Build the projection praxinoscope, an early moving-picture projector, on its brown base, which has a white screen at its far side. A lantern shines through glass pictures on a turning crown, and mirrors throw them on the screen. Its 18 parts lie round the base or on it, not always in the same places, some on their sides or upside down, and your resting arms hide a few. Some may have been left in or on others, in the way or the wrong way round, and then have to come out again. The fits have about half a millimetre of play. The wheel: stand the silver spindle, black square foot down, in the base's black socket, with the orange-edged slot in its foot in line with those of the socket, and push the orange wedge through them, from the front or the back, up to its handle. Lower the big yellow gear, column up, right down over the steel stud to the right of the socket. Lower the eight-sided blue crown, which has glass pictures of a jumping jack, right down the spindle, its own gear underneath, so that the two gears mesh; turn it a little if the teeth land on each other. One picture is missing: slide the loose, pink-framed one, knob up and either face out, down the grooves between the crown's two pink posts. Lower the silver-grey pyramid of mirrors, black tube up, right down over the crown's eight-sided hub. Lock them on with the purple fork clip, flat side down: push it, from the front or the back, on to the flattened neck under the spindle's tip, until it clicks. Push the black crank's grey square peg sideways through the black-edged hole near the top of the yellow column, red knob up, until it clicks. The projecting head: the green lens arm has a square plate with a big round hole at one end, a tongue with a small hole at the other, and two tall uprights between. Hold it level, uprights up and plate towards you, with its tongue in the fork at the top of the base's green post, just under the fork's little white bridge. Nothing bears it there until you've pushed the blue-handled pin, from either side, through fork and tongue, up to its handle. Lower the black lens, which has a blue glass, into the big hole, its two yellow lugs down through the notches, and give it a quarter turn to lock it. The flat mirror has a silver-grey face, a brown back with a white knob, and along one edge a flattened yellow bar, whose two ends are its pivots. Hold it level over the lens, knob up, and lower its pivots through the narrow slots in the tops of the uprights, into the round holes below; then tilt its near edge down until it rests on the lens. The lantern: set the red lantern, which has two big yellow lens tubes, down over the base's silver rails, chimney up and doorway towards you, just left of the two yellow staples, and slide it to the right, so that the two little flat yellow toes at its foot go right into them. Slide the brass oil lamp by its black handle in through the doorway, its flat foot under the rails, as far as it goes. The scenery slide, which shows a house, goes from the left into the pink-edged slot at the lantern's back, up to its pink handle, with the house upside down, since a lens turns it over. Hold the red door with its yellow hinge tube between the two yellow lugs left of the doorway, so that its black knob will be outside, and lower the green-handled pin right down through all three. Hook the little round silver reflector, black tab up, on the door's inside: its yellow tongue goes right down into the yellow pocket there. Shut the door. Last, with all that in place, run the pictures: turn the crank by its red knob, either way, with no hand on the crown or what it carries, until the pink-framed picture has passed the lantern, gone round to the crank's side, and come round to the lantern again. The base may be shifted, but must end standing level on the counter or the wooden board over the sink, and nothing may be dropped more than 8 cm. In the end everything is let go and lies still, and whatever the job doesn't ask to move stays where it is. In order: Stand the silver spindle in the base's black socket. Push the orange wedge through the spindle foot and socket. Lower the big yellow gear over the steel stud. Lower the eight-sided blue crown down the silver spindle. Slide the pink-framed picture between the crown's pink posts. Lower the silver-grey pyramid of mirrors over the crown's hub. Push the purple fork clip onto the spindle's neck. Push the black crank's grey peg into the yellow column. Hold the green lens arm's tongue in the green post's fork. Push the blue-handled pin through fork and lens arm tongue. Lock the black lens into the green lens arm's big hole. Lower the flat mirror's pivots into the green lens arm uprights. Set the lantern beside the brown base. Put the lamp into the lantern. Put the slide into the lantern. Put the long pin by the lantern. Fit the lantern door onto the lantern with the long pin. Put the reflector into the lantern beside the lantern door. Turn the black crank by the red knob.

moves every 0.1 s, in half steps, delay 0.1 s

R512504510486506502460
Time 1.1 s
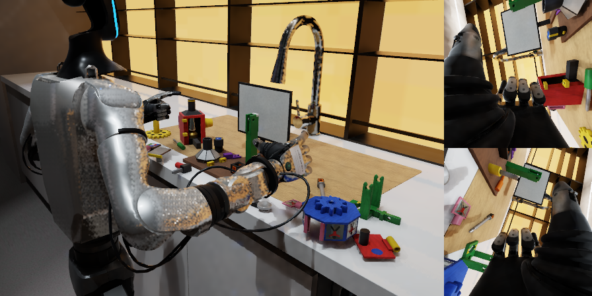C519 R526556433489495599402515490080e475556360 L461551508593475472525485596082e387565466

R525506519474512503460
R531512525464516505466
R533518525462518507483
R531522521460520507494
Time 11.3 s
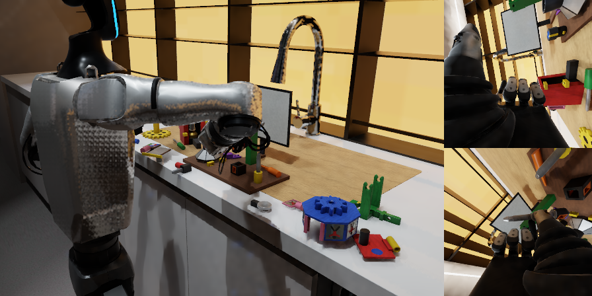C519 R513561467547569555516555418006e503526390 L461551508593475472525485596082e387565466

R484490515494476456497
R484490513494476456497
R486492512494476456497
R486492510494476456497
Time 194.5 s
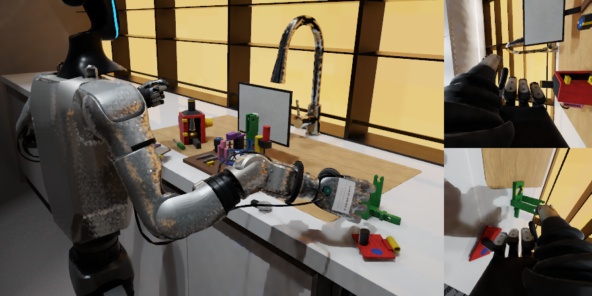C519 R559572412559527576422495563026e479566380 L456539512589460477519485597016e383558471

R516510499492512502500 L483490527514484508500
R516512499490514502500 L483488527514484508500
R510512500492510502500 L485490525512486506500
R504508500494506500500 L489490518508490504500
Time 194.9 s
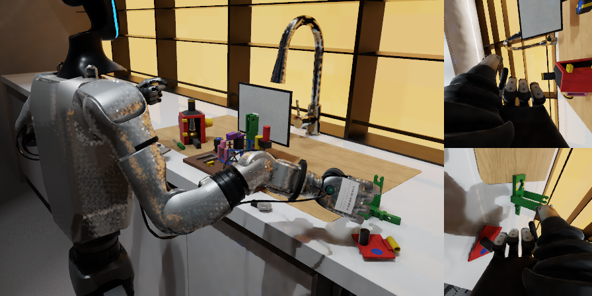C519 R562573412564529571427495568026e481566382 L454539514592465480514480597017e383558471

R502506502 L490492514504492500500
R500502504 L490490512504494500500
L490490510504496500500
R500500504 L492490510504496500500
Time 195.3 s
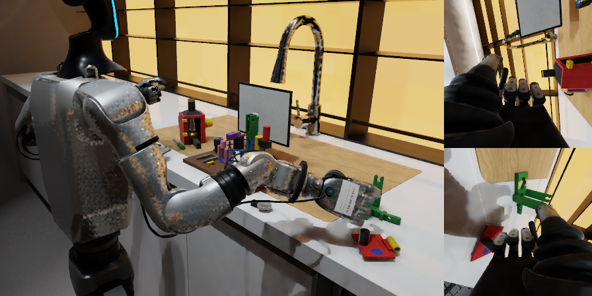C519 R562574411565530570428495569026e481566383 L454539515592466481512479597017e383557471

L494492510
L496494506
L496496504
L498496500
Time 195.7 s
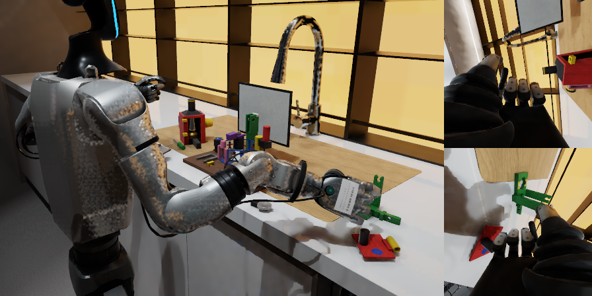C519 R562573412565530570428497569026e481566383 L453538516592466482511478597017e383557471

hold
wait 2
R510506512
R519510519500500502500
R517512515
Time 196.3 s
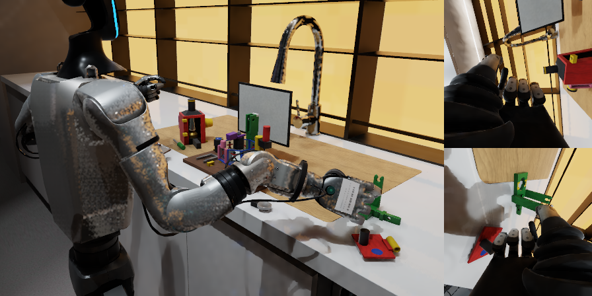C519 R564574414565530570427497569026e482566384 L453538516592466482511477597017e382557471

R512512512
R512510512
R510506514
R508506512
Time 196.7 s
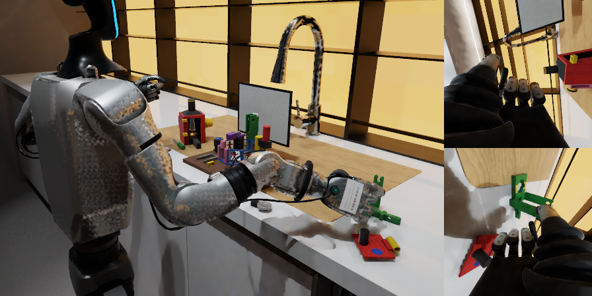C519 R566575416565531570428496569026e484565387 L453538516592466482511477597017e382557471

R508506512
R508504510
R508504510
R506504510
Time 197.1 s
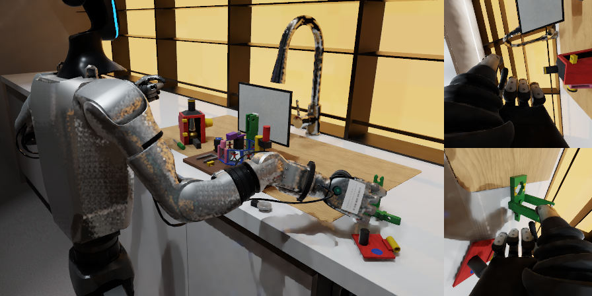C519 R567576417565531569428496569026e485564389 L453538516592466482511477597017e382557471

R506502508
R504502506
R502500504
hold
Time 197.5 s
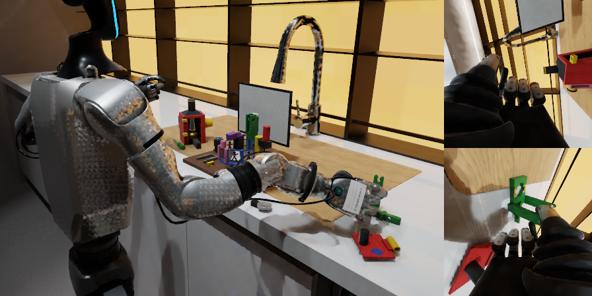C519 R568577418565532569428496569026e486564390 L453538516592466482511477597017e382557471

R500498504500498500471
R500496504500498500471
R500498502500498500486
R500496502500500500486
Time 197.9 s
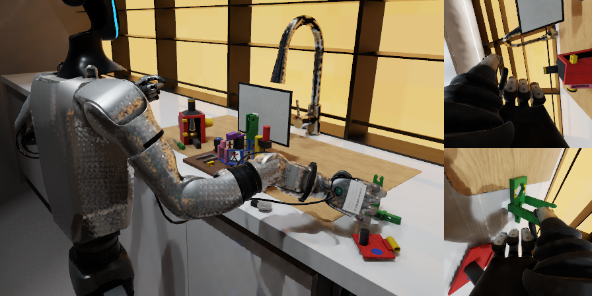C519 R568577419564532570428496569017e486563390 L453538516592466482511477597017e382557471

R502496500500500498486
R502498500
hold
hold
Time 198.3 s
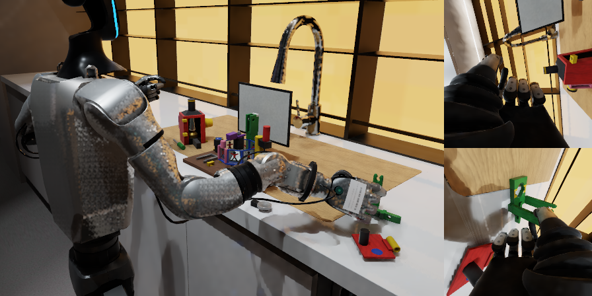C519 R568577419564531570427496569017e486563390 L453538516592466482511477597017e382557471

hold
hold
R500488500
R500478500
R498470500
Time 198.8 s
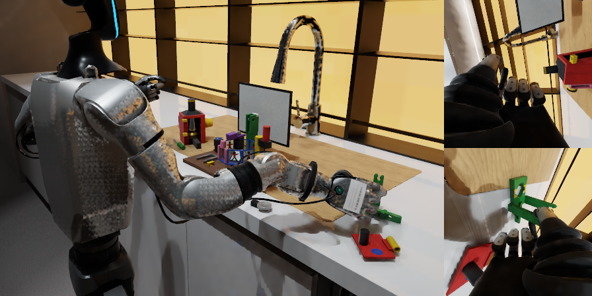C519 R568576419565531569428497569017e486563390 L453538516592466482511477597017e382557471

R498466502
R486456506500490502490
R476446511500480502490
R459428517502468502490
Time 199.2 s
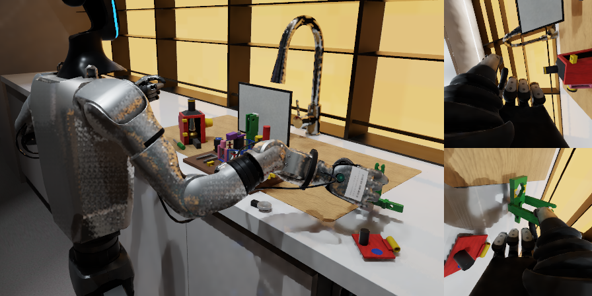C519 R567569419563532571426498567017e488562388 L453538516592466482511477597017e382557471

R447422522502462504490
R437418526502456504490
R435422530500456504490
R431430532500456506490
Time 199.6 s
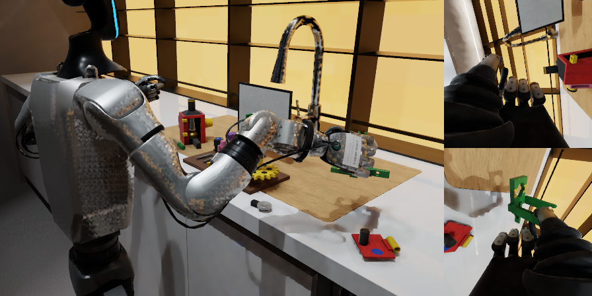C519 R558552423543532584411500545017e490557380 L453538516592466482511477597017e382557471

R429434532502456506490
R423438539502456506490
R421438543504456504490
R425450541502462504490
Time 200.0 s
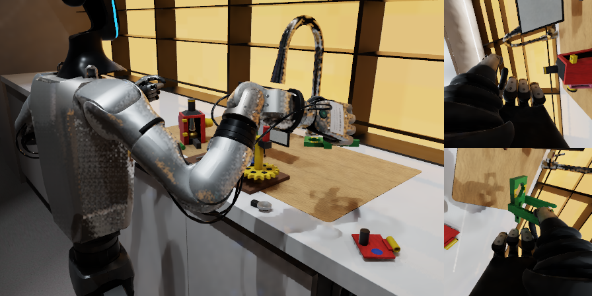C519 R547542429521533592403499523017e493551376 L453538516592466482511477597017e382557471

R429460538502466506490
R441470532502472506490
R441478534502472506490
R439484536500472504490
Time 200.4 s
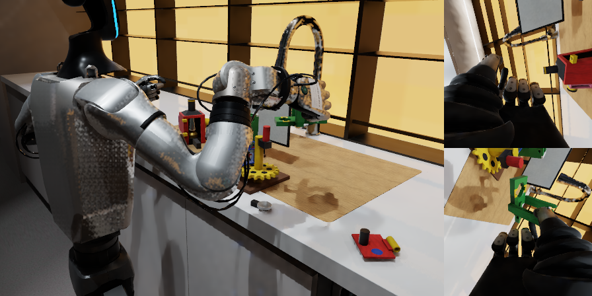C519 R534534436501533595400498502017e496547376 L453538516592466482511477597017e382557471

R439484538500472504490
R439490540500472504490
R439496544500472506490
R439500544498472506490
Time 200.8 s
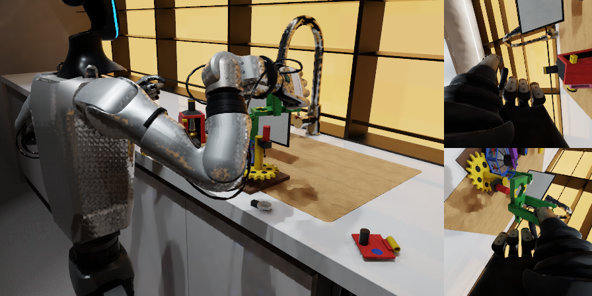C519 R523530444485533593401499484017e498545379 L453538516592466482511477597017e382557471

R442506548498472506490e509492518
R444514550498470506490e507494516
R448516548500472508490
R456520550500472506490
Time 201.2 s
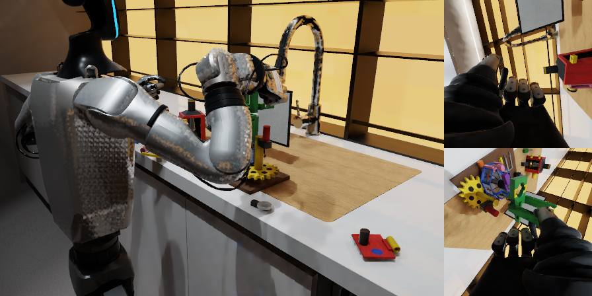C519 R512531452468534588406498466017e499544383 L453538516592466482511477597017e382557471

R458530553500470504490
R468530547500472504490
R481528539502478502490
R493530530502482504490
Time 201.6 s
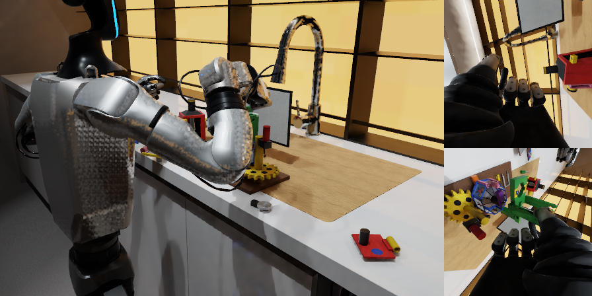C519 R504537462451535580414497449017e499545386 L453538516592466482511477597017e382557471

R501520520502490504490
R503518516502492504490
R503518516502492502490
R503518518502492502490
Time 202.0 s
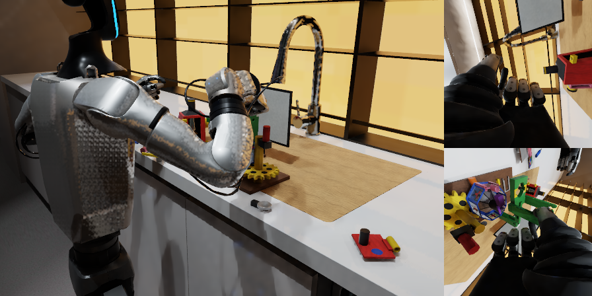C519 R503541465445534576418497443017e499546386 L453538516592466482511477597017e382557471

R504512512502494502490
R506510508
R508508508502496504490
R510510508
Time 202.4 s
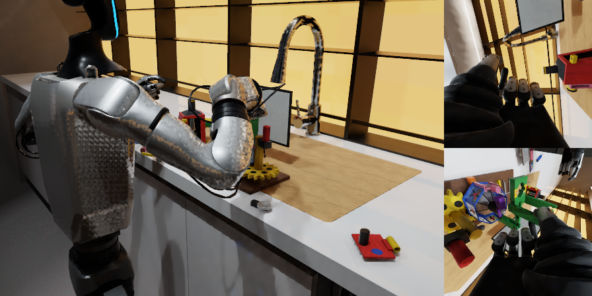C519 R502544467442535573421497439017e498547387 L453538516592466482511477597017e382557471

R510510508502496504490
R508508508
R508506506504498502490
R508502502
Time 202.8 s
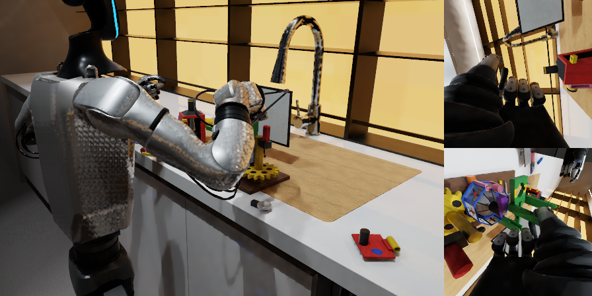C519 R502546469439535571423497436017e498548387 L453538516592466482511477597017e382557471

R508498500
R506496500
R506496500
R506496500
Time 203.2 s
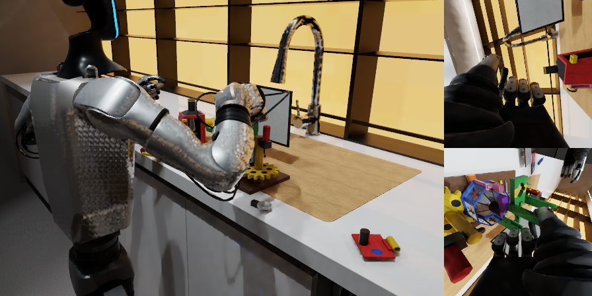C519 R502547469439534571424497436017e498548387 L453538516592466482511477597017e382557471

R508496498
R506494498
R502496500
hold
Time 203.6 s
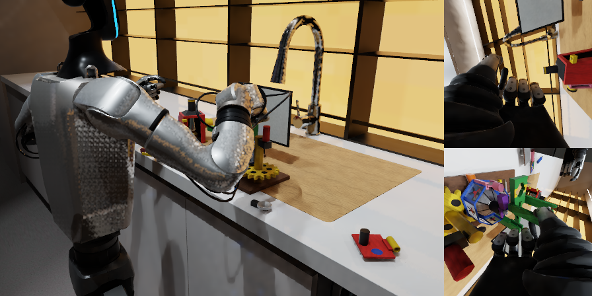C519 R503546469439533572423497436017e498548387 L453538516592466482511477597017e382557471

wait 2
R502500500
R502500502
R502500502
R502498502
R502498504
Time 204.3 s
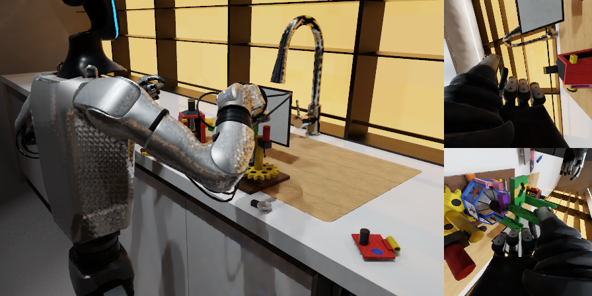C519 R504547469439533572423496437017e498549387 L453538516592466482511477597017e382557471

R502498504
R502498504
hold
R500500504
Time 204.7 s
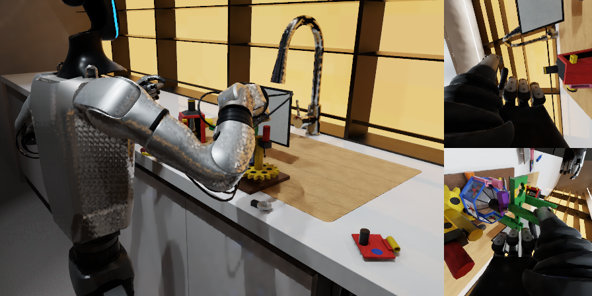C519 R505546469439532573423496437017e498548388 L453538516592466482511477597017e382557471

R500500504
R502500506
R504500506
R506500508
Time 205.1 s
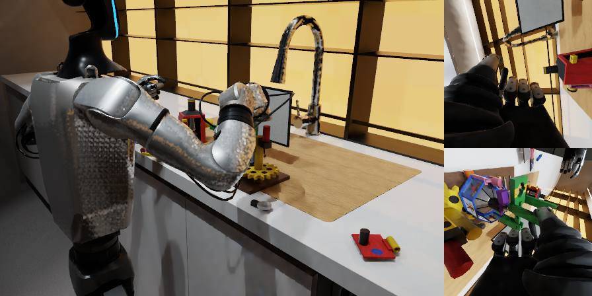C519 R505546470439532573423496437017e498548388 L453538516592466482511477597017e382557471

R506500508
R508500512
R510500512
R510500512
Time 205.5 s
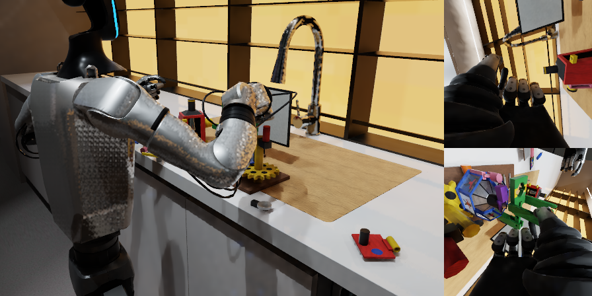C519 R506546471439532572423496437017e498548389 L453538516592466482511477597017e382557471

R510500510
R512500512
R512500510
R512500512
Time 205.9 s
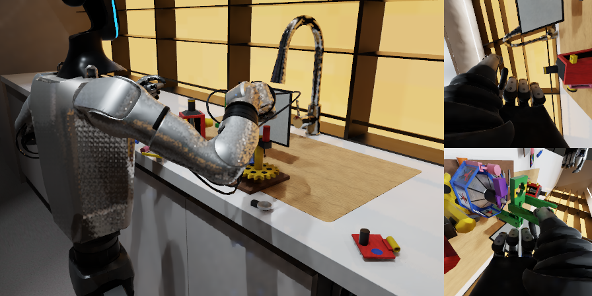C519 R508546473439532572423496436017e499547391 L453538516592466482511477597017e382557471

R512500512
R512500510
R510500510
R512498512
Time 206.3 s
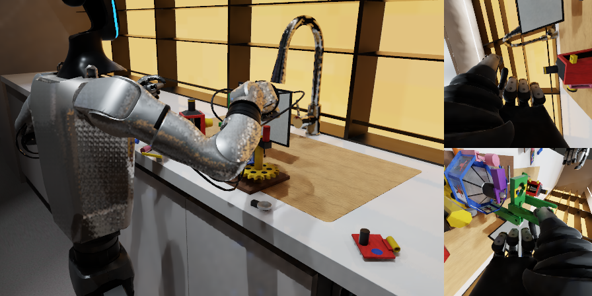C519 R511546475439532572423496436017e499546393 L453538516592466482511477597017e382557471

R510498510
R504500506
R500500500500500500490
hold
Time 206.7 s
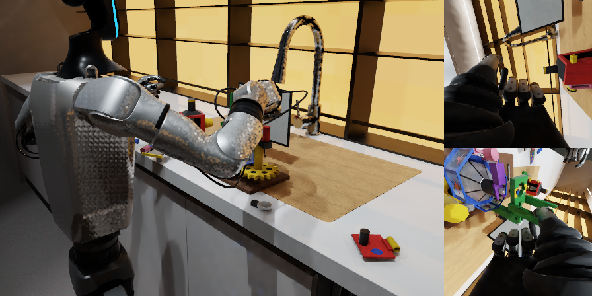C519 R511546475438532572423495436017e499546394 L453538516592466482511477597017e382557471

R500500498
R500500498
R498498498502502498490
R496498498502502496490
R496498500
hold
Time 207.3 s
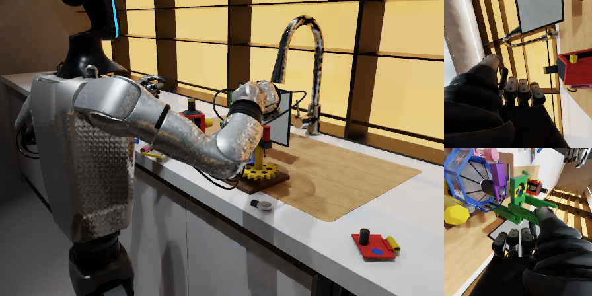C519 R511546475439532572423496437017e499546394 L453538516592466482511477597017e382557471

hold
hold
R500498500
R500496500500500496490
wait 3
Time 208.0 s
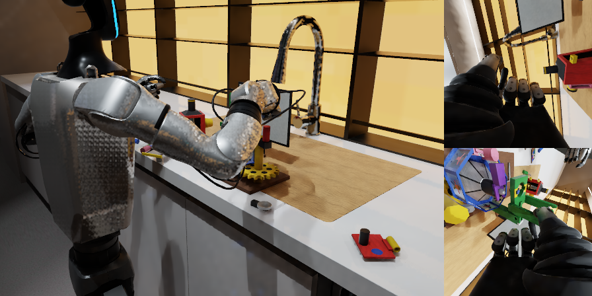C519 R511546475440533573423497437017e499546394 L453538516592466482511477597017e383557471

hold
R502500502
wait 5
Le512526486
Le523548471
Le537560465
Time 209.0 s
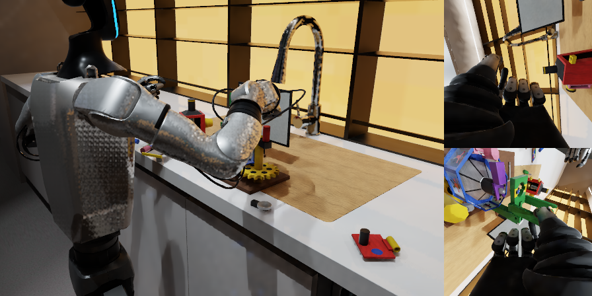C519 R511546475440533572423498437017e499546394 L453538516592465483510479597017e384559470

Le545556464
Le555556462
L500504502e565554460
L500506502e573550461
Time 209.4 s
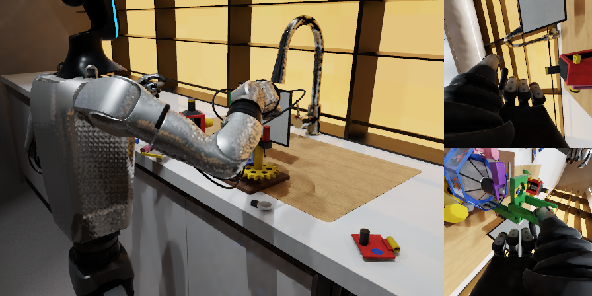C519 R511546475440533572423498437017e499546394 L453537516592465481511476596017e391568465

L500508502e581544461
L500510500e587538463
L500510500e587528467
L502510500
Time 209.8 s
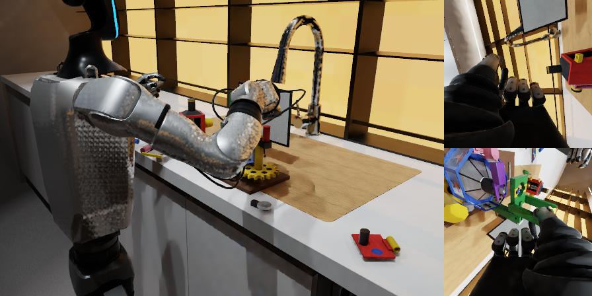C519 R511546475440533572423498437017e499546394 L453536516592466481511475596017e401574460

L504508500
L506506496
L506502496
L504502498
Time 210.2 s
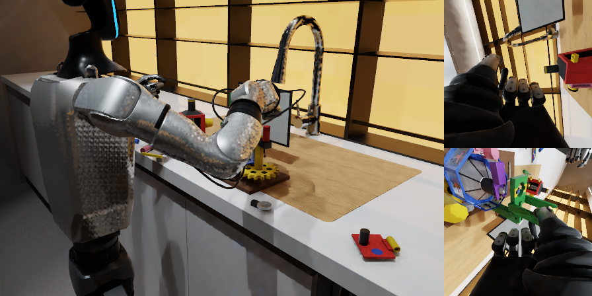C519 R511546475440533572423498437017e499546394 L453537516592466482511477597017e406576458

hold
hold
hold
hold
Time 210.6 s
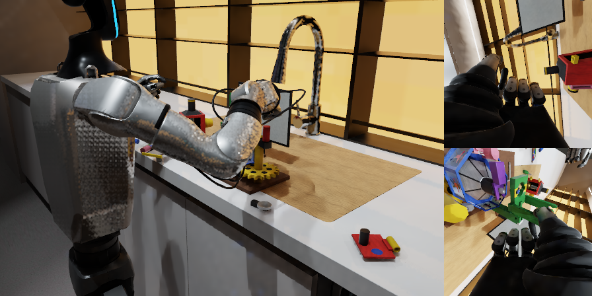C519 R511546475440533572423498437017e499546394 L453537516592466481511477597017e408576457

hold
L496514504505498516509
L492528508509498532509
L488536512513496542505
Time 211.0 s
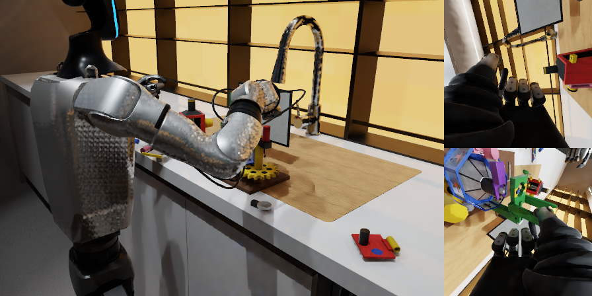C519 R511546475440533573423498437017e499546394 L453539516595474481513475596023e406575458

L488538514513496542500
L486536514513496542500
L486536512514496544500
L484534513514496544500
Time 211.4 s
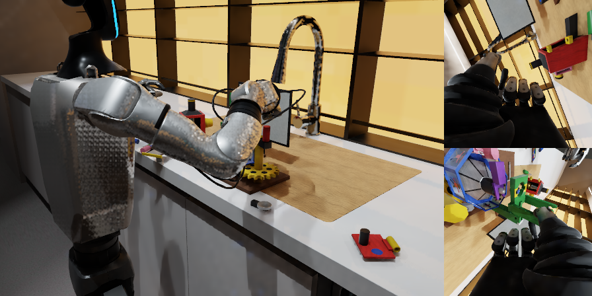C519 R511546475440533573423498437017e499546394 L451545518598498481518472594023e400573461

L484534515514496544500
L486534514514496544500
L484534515514494544500
L484532515514494544500
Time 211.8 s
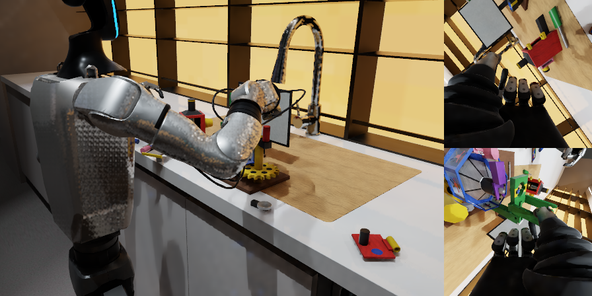C519 R511546475440533573423498437017e499546394 L450550520595525483524470592023e395570464

L482530515512494544500
L484528515514494544500
L482528515514494544500
L482528515514494544500
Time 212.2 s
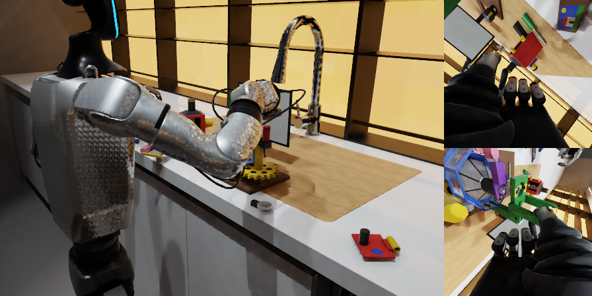C519 R511546475440533573423498437017e499546394 L448555522585551488531470590023e390567467

L480526515514494544500
L480524515516494543500
L480524515516494543500
L480524515516494543500
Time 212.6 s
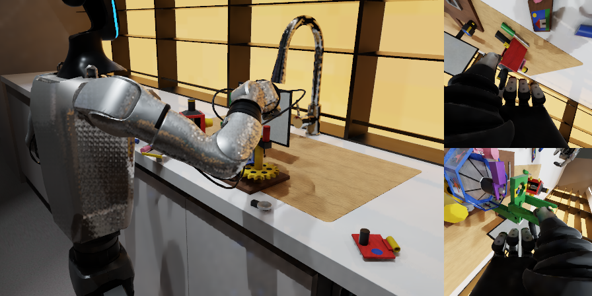C519 R511546475440533573423498437017e499546394 L446561523567574495538472588023e387563470

L481524517516492543500
L479522517516492543500
L479520517516492543500
L479518517516492543500
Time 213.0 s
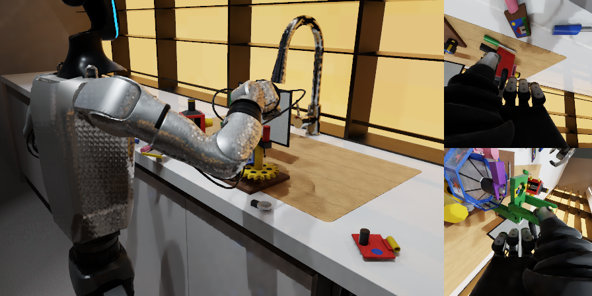C519 R511546475440533573423498437017e499546394 L445566524544590502544476587023e386559473

L479518517516492543500
L479518517518492543500
L479518519518494543500
L477518519518494543500
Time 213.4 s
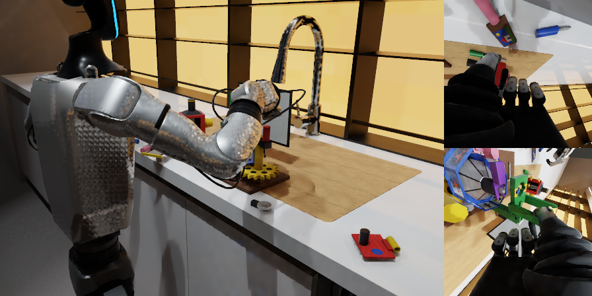C519 R511546475440533573423498437017e499546394 L443570525519598510549482585023e386555476

L475518521518492543500
L473520521518490543500
L471518523518492543500
L469520523518492543500
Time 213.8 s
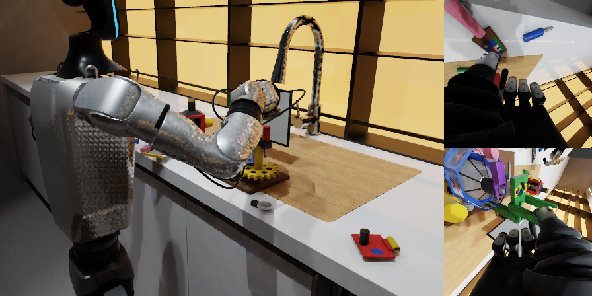C519 R511546475440533573423498437017e499546394 L441575526496598517552487585023e388553479

L469518525520492543500
L471518525519492541500
L471514525517494537500
L475510521513494530500
